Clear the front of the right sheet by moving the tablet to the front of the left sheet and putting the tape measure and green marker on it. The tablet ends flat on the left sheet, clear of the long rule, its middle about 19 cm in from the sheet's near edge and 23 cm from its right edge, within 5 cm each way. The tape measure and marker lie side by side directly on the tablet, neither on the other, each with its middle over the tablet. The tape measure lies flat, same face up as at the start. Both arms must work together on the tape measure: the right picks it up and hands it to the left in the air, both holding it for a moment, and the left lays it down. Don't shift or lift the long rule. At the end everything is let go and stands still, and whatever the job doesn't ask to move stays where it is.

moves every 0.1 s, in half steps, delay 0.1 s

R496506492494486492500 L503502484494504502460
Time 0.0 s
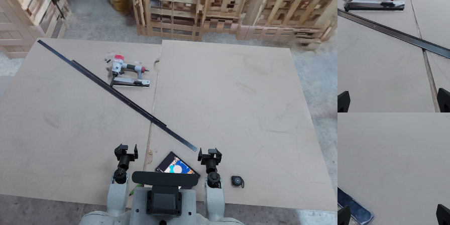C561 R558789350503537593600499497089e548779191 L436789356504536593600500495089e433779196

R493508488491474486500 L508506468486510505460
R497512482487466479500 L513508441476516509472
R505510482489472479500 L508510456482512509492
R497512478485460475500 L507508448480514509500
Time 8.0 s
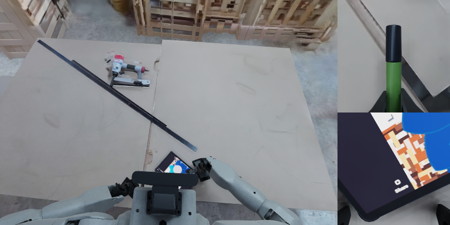C561 R546825320489599496467500594089e625753245 L449811299528591532576499435014e341726238

R474494491 L427502526
R462496496 L415502526
R454496498 L411502522
R444496501 L411502522
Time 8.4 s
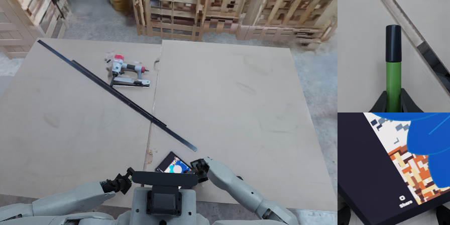C561 R542825318490599494467502594089e623755246 L437810305529590533576499435014e336711243

R440496501 L409502527
R432496501 L411502526
R432496499 L411500526
R434496499 L411500526
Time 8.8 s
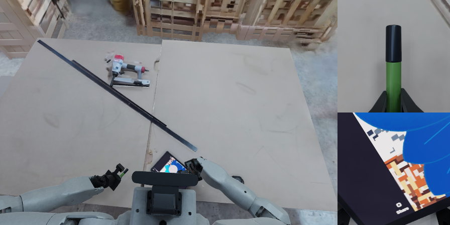C561 R532825318491599495467502594089e618760249 L421810310528590532576499435014e333694248

R436498501 L411500526
R436496501 L413498528
R434496501e468518534 L413500526
R436496503e468516536 L413500528
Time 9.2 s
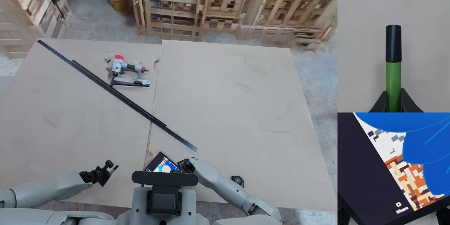C561 R521825317490599495467502594089e611765253 L405810315528591532576499435014e332681252

R438494505 L413498530
R438494507 L414496532
R436496501 L413496530
R436496501 L413498530
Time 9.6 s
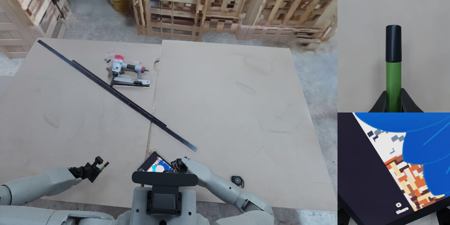C561 R511825318490599495467502594090e604769259 L389810321528591531576499434014e333673254

R438496501 L415498530
R438494501 L415498530
R436494503 L415498530
R436496503 L419498530
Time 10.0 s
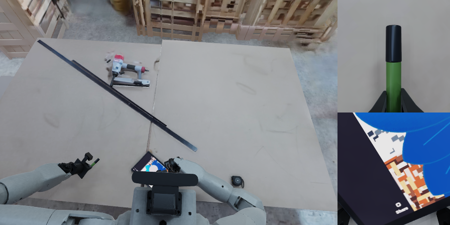C561 R500825318490599495467502594090e597772263 L373810326528591531576499434014e333670255

R436496501 L423498528
R436496501 L441498521
R436496501 L453498518
R436496501 L479500511
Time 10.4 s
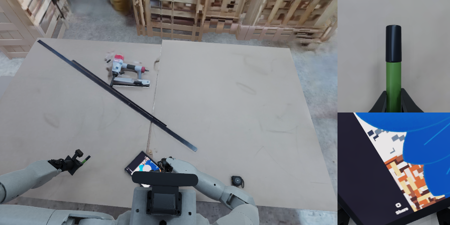C561 R490825318490599495467502594090e588775267 L358810330527591531576500435014e333669255

R438496501 L494500506
R438496501
R438496499
R436496499
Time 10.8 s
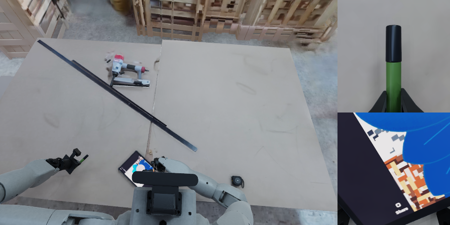C561 R479825319490599495467501594090e580777270 L356810331526591531576500435014e333669255

R436496497
R436496497
R438496497
R436496499
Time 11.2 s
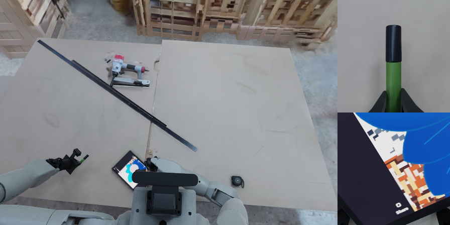C561 R469825319490599495467501594089e570779273 L356810331527591531576500435014e333670255

R436496497e440510503
R436498497e440512497
R436496497500500504500
R436496497498500508500
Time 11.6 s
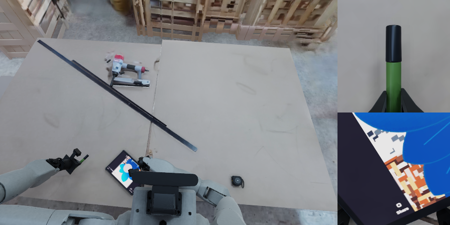C561 R458825320490599496467501594089e560780275 L356810331527591532576500435014e333670255

R438494497496500508500
R440496497496500508500
R438496497496500508500
R438496495496500508500e441508481
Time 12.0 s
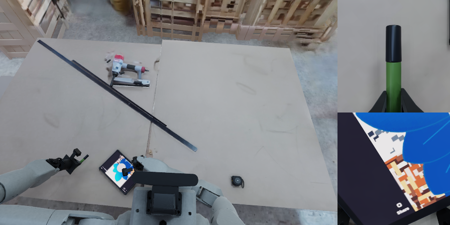C561 R447825320486599495467500594089e551781275 L356810331527591532576500435014e333670255

R438496495496500508500e439508479
R435496491496500508500
R435496491496498508500
R448496495496498506500
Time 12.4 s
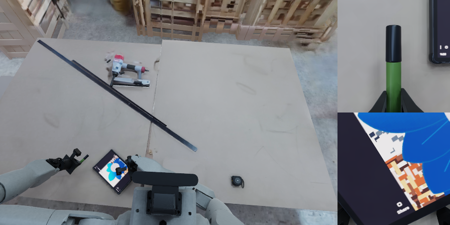C561 R437825321482598493467500595089e541782272 L356810331527591532576500435014e333670255

R458496494496500506500
R476496495
R488498495
R496498496
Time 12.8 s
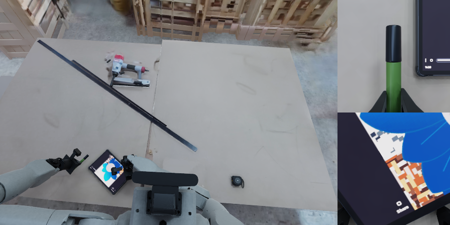C561 R431825320479597492467500594090e536782272 L356810331527591532576500435014e333670255

R496498496
R496498496
R498498496
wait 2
R512494497
R524488499
R544480502
R560476505
R591476521
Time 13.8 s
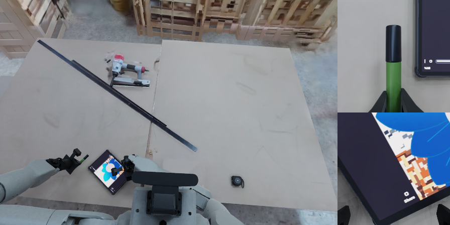C561 R433821318477597490466501594090e540782272 L356810331527591532576500435014e333670255

R612474530
R634476531504504498500 L516502499
R648480529504504500500 L534502500
R655490510502506504500 L564506499
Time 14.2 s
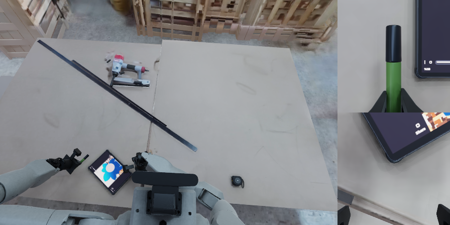C561 R452815322476597491467501594090e556782271 L358810332527591532576500435014e333670255

R660500498500510508500 L584510498
R661510480499510510500e642486417 L600512497
R665512474497510510500e644476411 L608514497
R673508477499510510500e646464407 L606512497
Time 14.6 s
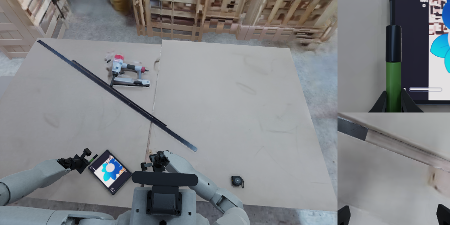C561 R477813322469595492472499596090e578781262 L373811332526591532576501435014e333676254

R681504481499512510500e645452401 L602512495
R687506477499512510500e645440393 L586518496
R691506470497512512500e641430387 L574522496
R693506470497512512500e633422387 L546530498
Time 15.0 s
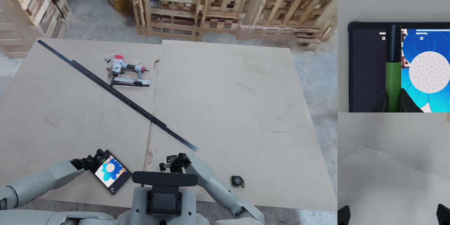C561 R502812321460591493478498598090e598774247 L391814332527591532576500435014e332687251

R689506471497510510500e625414392 L522536497
R639506473498508506500e590430421 L508524498
R633506473498506506500e580428428 L498518498
R585506478 L496508500
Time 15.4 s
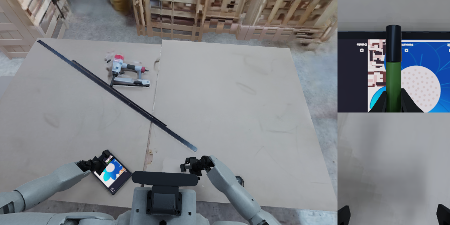C561 R529812318452588495485497599090e615764232 L397819332528590532576499435014e333698249

R587510480498504502500 L496512500
R559506487 L498508498
R588502490498506504500 L500510498
R571506484 L498506498
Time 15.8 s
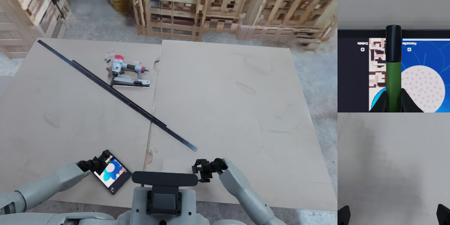C561 R542811316447585497487496599090e623755224 L396820332528590532576500435014e333699248

R591508485498506502500 L496510498
R565508485 L498508498
R587502488498506504500 L498506498
R571508484 L498504498
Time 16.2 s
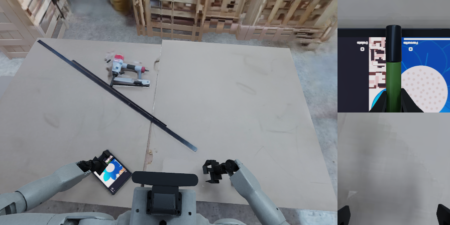C561 R556811315443582498491496599090e629747218 L396821332528590532576500435014e333700248

R591508485496506502500 L498502498
R566506489
R590502489498506506500
R567508485
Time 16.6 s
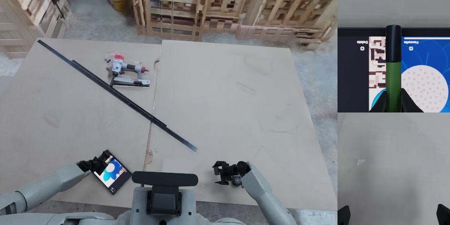C561 R570811313440580499494497600090e633740214 L396821332528591532576500435014e333700248

R599506483498506504500
R619506478496506508500
R645500481497508510500
R653512476494510506500
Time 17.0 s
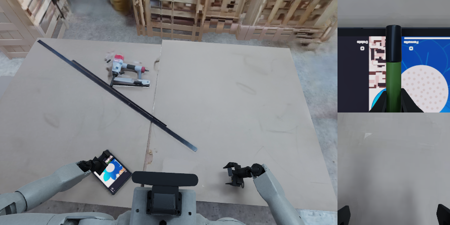C561 R589810312434575502499496600090e636734209 L396821332528591532576500435014e333700248

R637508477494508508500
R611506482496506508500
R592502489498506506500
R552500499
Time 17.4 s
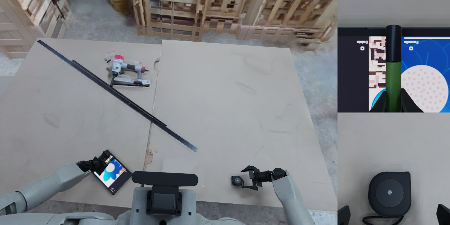C561 R614811307429571503504500600090e637731207 L396821332528591532576500435014e333700248

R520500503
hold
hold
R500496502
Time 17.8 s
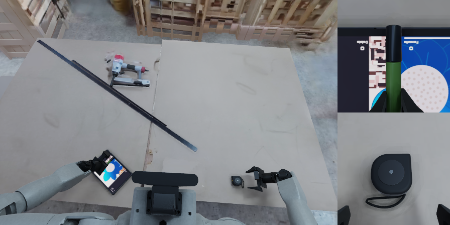C561 R618812307429570504506500600090e637731207 L396821332528591532576500435014e333700248

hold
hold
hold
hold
